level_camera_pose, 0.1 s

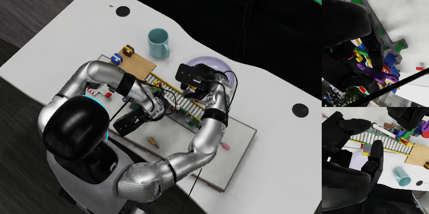R 76 1147 722, -61 76 -20, -18 11 98, 24, tips -9 68 131, -8 101 128, -48 45 62. L -75 1180 739, -50 6 86, -11 -99 1, 14, tips 6 -79 129, 8 -96 128, -40 -46 63. Camera 1383, 0 86 50, 100 0 0
R519787431439576480482511598024t500500500i500500500m500500500 L481795435450506586489401501014t500500500i500500500m500500500

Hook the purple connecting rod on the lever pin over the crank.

R519786433439577481482510598022 L481797435453502588493400498000
